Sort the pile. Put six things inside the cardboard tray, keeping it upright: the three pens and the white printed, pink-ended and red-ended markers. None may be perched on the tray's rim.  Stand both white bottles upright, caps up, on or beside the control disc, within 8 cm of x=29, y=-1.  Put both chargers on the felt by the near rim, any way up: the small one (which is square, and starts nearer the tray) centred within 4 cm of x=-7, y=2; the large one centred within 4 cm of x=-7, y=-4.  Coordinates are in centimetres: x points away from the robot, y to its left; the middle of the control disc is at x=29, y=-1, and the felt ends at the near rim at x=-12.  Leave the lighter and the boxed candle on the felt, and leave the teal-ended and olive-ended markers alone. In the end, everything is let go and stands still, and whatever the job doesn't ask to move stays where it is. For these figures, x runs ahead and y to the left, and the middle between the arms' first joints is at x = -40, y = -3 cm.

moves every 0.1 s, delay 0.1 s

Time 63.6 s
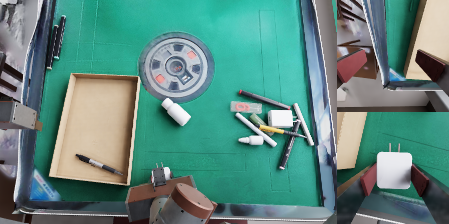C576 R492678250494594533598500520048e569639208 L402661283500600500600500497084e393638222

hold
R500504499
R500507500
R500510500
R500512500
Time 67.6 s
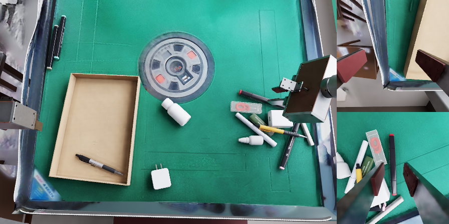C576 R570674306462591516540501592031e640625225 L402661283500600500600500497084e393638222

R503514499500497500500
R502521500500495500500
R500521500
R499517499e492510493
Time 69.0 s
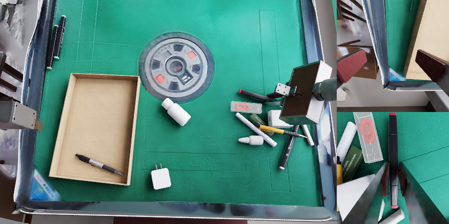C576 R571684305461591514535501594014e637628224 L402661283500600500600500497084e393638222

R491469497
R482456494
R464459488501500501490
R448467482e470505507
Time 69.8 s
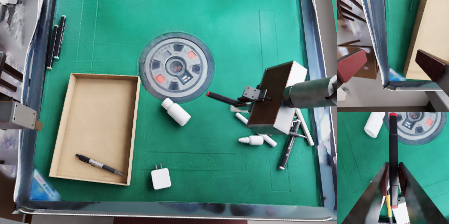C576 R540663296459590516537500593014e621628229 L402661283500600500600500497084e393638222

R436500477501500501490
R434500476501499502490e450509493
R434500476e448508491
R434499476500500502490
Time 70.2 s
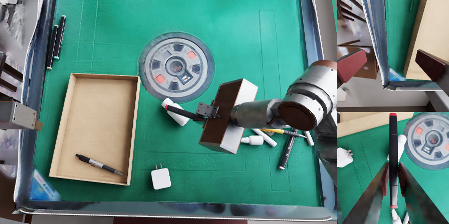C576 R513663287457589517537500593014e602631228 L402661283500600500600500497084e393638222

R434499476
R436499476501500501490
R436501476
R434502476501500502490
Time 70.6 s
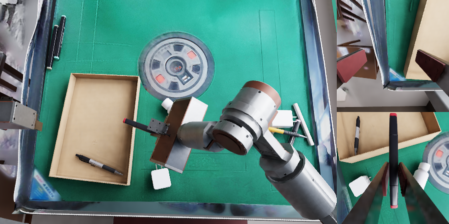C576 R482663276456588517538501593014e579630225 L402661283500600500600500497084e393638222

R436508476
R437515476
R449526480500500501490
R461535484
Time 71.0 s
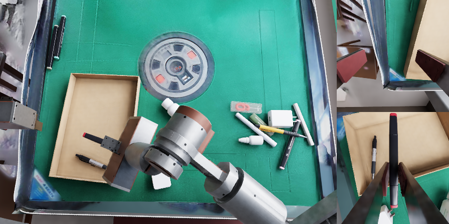C576 R459668269454587518538500593014e564627220 L402661283500600500600500497084e393638222

R479533491
R492524496
R498516499
R500510499
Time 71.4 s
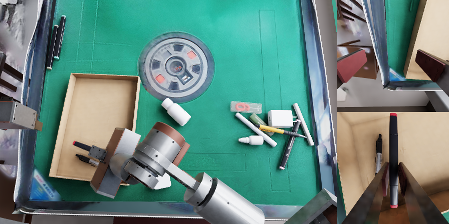C576 R451680266454587519538500593014e558627217 L402661283500600500600500497084e393638222

R500505499500500500514
R500502500500500500508
Re503499505
Re503499504
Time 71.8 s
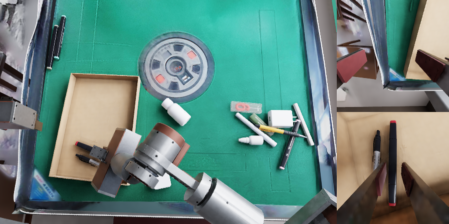C576 R451682265454587518538500593023e559628217 L402661283500600500600500497084e393638222

hold
hold
hold
hold
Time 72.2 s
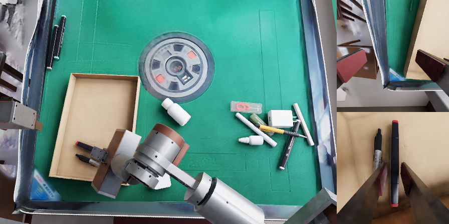C576 R451682266454587518538501593022e560627217 L402661283500600500600500497084e393638222

R500493499
R500485500
R515476502
R530469504
R549477508501499502500
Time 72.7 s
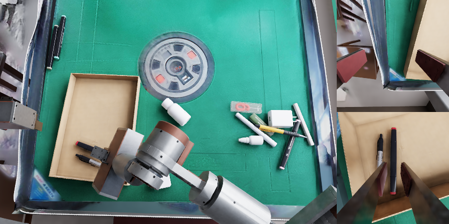C576 R457673266454587518538500593022e566629220 L402661283500600500600500497084e393638222

R561485509501498503500
R568495510500499503500
R568498510501499504500
R568501509501498504504e566515495
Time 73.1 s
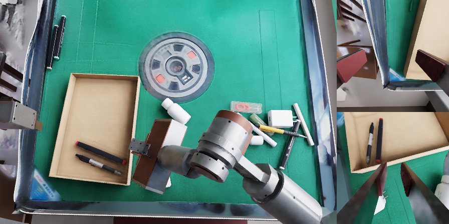C576 R480668269449584519535500594022e586635221 L402661283500600500600500497084e393638222

R568502509501498503500e564511492
R568502509501498503500
R568502509500498504500
R568501509500498504500
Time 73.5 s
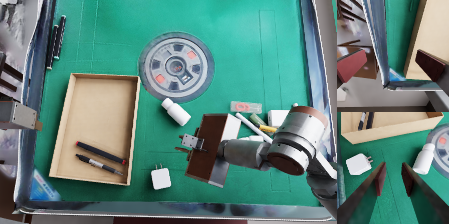C576 R512668273443580518531501595025e615640216 L402661283500600500600500497084e393638222

R568501509501499504500
R567501509501499504500
R567501508501498503500
R567501508501498503500e542496474
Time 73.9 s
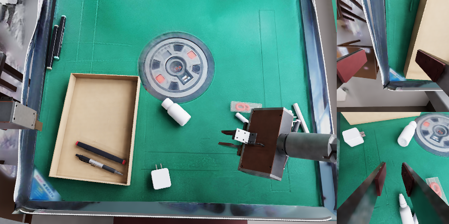C576 R540668276438577517527500596025e638639206 L402661283500600500600500497084e393638222

R568501508500499504500e537495473
R567501508500499504500
R567500508500498504500
R560500507
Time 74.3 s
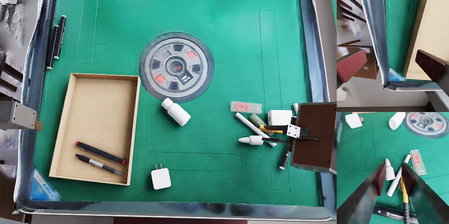C576 R568668279433572516523500597025e653636197 L402661283500600500600500497084e393638222

R556500507500500501500
R538500505
R524500503
R510500501e500501497
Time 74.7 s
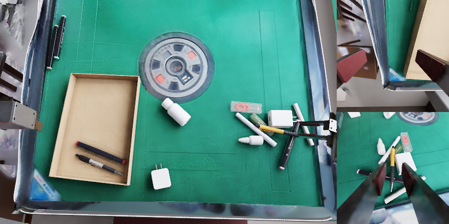C576 R585668280432572516523500597025e661632193 L402661283500600500600500497084e393638222

R502500500e497503498
hold
hold
hold
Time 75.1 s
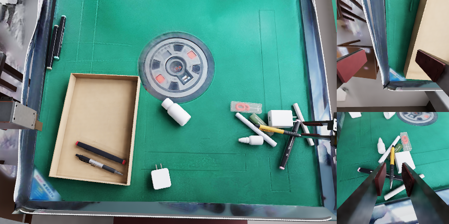C576 R586668281432572516524500597025e661633192 L402661283500600500600500497084e393638222

R500503498
R500507497
R500516497500501501500
R500523498
R500522498
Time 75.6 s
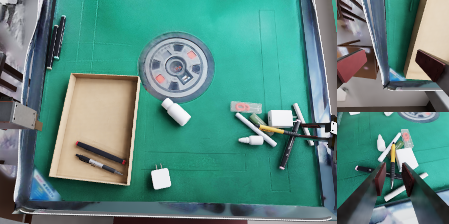C576 R586674280432571517524500597025e660634190 L402661283500600500600500497084e393638222

R499518499
R500512500
R500508500
R500504500500501500474
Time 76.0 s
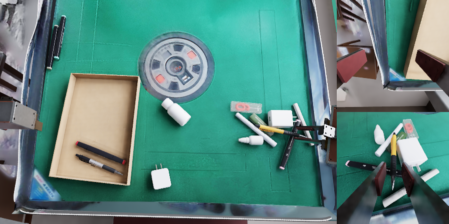C576 R586679280432571517524500597025e659636188 L402661283500600500600500497084e393638222

R500502499500501500474
R500501500500500500491
R500500500500500499491
R500500500500500500491
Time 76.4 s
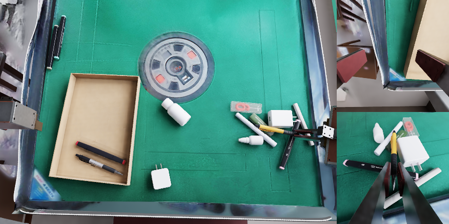C576 R586680280432571518525500597010e659636188 L402661283500600500600500497084e393638222

hold
hold
hold
R499492500
R499484500
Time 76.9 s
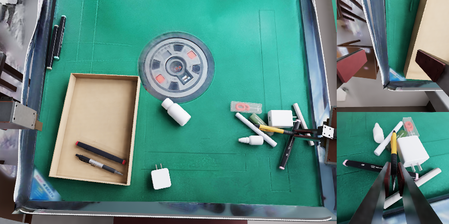C576 R586679279432571517525501597010e658636189 L402661283500600500600500497084e393638222

R482479499
R465476498
R449482497500501500491
R438489495
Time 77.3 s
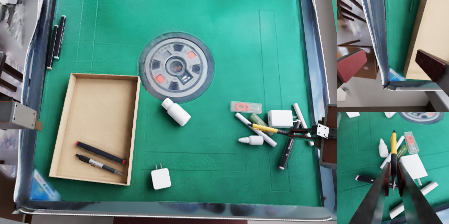C576 R573671278432572518527501596010e654637192 L402661283500600500600500497084e393638222

R431494494501501501491
R431497495501502501491e456518510
R431499494501502501491e452518509
R430499494
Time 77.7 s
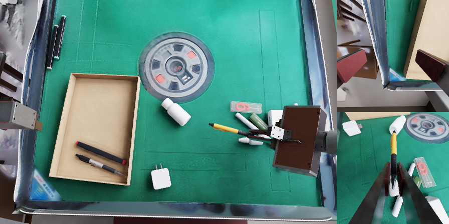C576 R544669278433571521530500595010e638643198 L402661283500600500600500497084e393638222

R430499494501501501491
R430499494501502501491
R430499494500502501491
R430498494500502501491
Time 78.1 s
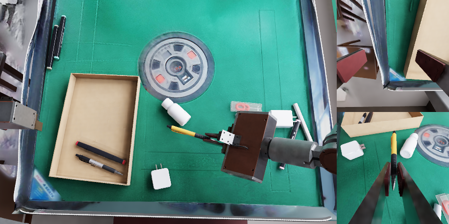C576 R515670275432570523533501594010e618647202 L402661283500600500600500497084e393638222

R430498494501502501491e443503503
R430498494501502501491e442501500
R430499493
R430500493500501501491
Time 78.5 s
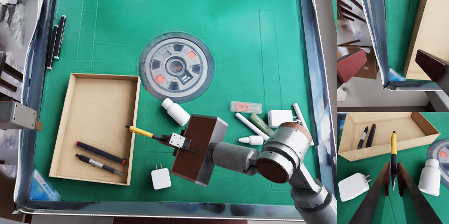C576 R486670274433569526536501593010e595647204 L402661283500600500600500497084e393638222

R430503494500502502491
R431506494
R447513495
R462518495
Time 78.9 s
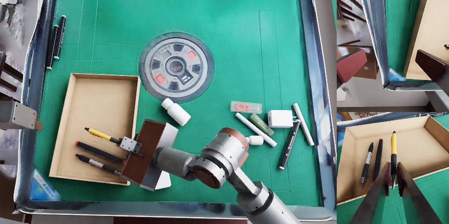C576 R458673272432568527538502593010e577643205 L402661283500600500600500497084e393638222

R482521497
R495520499e504500504
R500516500e508500507
R501511500
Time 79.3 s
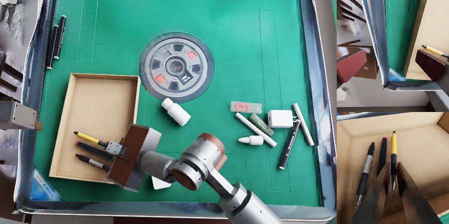C576 R454682271432569526537501593010e572642205 L402661283500600500600500497084e393638222

R500505500501501500514
R500502500500501500508
Re504498507
Re504498507
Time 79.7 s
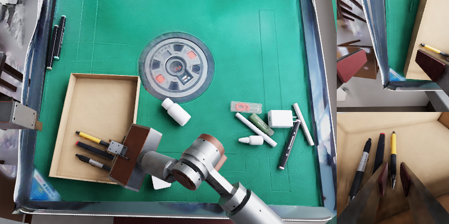C576 R454683271432568527538501592018e573642206 L402661283500600500600500497084e393638222

hold
hold
hold
hold
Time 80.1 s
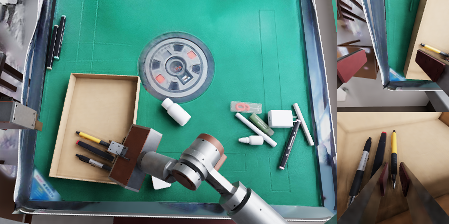C576 R454683272432568527538501592018e574641207 L402661283500600500600500497084e393638222

hold
R500492500
R500484500
R515475503500499499500
R529469505
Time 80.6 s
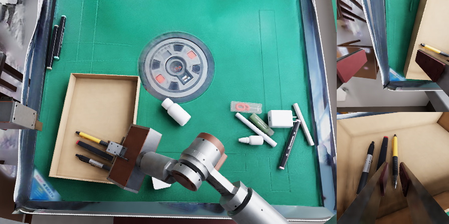C576 R456677271433569527537501593018e578641209 L402661283500600500600500497084e393638222

R549477510500497496500e538498521
R561486512499495493500e546496525
R565492513499494492517
R567496513499494492517
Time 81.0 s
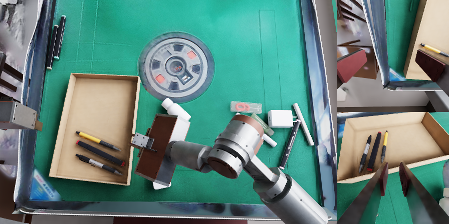C576 R480669275437575521531499595029e593640217 L402661283500600500600500497084e393638222

R568499513499494492523
R568501513498494492517
R567501513498494492519
R566500513499494492513
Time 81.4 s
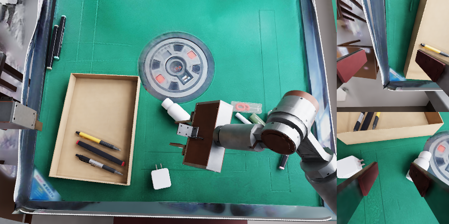C576 R505669279443581514523499597056e608637222 L402661283500600500600500497084e393638222

R566500513499494491500e532491506
R568500513498494491500e530490505
R567500512498494492500
R567500513498494492500
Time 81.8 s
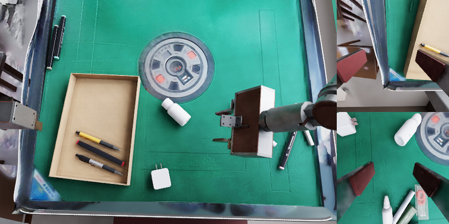C576 R537669284454589506510498599065e624631225 L402661283500600500600500497084e393638222

R566500512498495492500
R567500513499495492500
R562500512499496494500e522492498
R556499510499497496500e518495496
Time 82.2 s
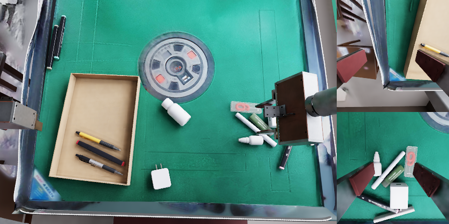C576 R564669289464593501502499600065e636626226 L402661283500600500600500497084e393638222

R537499507
R524500504
R511500502
R503500501
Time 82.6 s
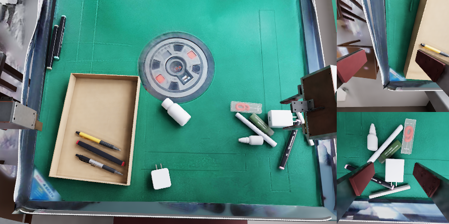C576 R576669290465594500501500600065e641625224 L402661283500600500600500497084e393638222

hold
hold
R501505501
R501509501
R501518501500501499500
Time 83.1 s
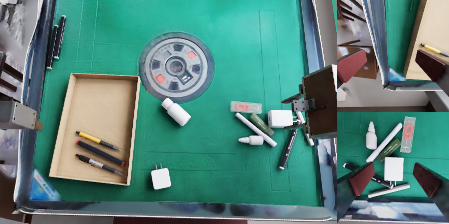C576 R576670291465594500501500600065e641625224 L402661283500600500600500497084e393638222

R501526501500502499500
R501524500
R500520500
R500513500e494507495
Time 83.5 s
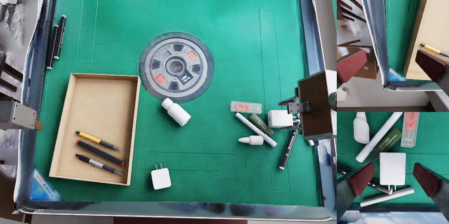C576 R577680292466594501503500600065e641628222 L402661283500600500600500497084e393638222

R500508500e494506496
R499504500500500500460
R500502500500500500460
R500501500500500500460
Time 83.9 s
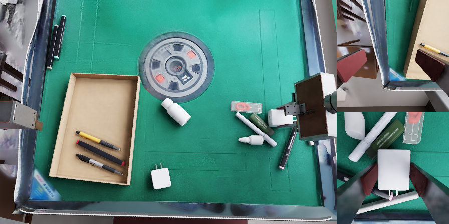C576 R577682291466594501503500600047e639629221 L402661283500600500600500497084e393638222

R500501500500500500460
R500500500500500500460
hold
R500492500
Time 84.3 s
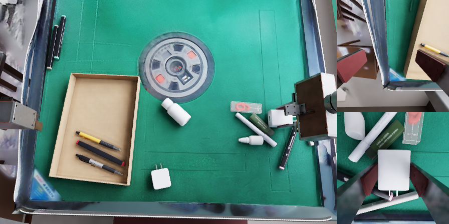C576 R577682291466594501503500600047e639629221 L402661283500600500600500497084e393638222

R500484500
R486476491
R473470482
R458477472
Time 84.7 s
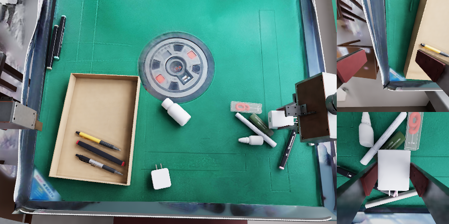C576 R572674287467594500503501600047e637629222 L402661283500600500600500497084e393638222

R449485465
R444492462
R444497461e463517494
R444499462e461517492
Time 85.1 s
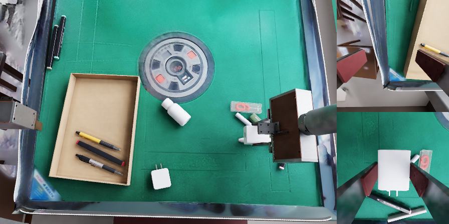C576 R552669275466594501503500600047e628632222 L402661283500600500600500497084e393638222

R442500461
R443502461
R444504461
R449509464
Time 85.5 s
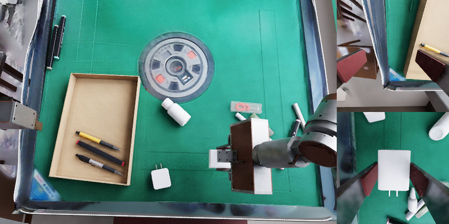C576 R527669260466594501503500600047e612638219 L402661283500600500600500497084e393638222

R453513468
R470515480
R486515490
R496508496
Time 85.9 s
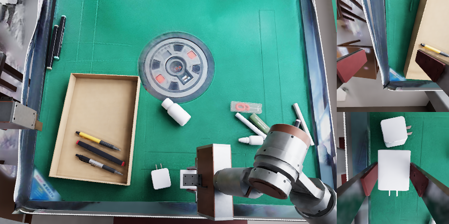C576 R511675249466594501503500600047e600642215 L402661283500600500600500497084e393638222

R499502499
hold
hold
R500503500
R500507500
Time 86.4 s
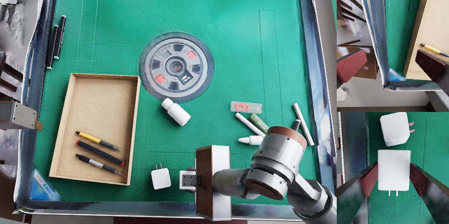C576 R510676249466594501503500600047e600642214 L402661283500600500600500497084e393638222

R500510500
R500512500
R500510500
R500507500
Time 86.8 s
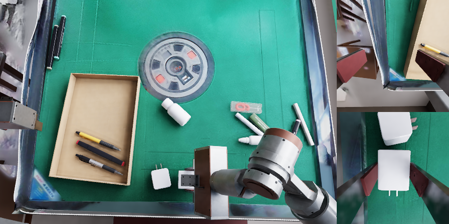C576 R510680248465594501503500600047e601643212 L402661283500600500600500497084e393638222

R501503500500500500514
R501502500500500500513
R500501500500500500509
hold
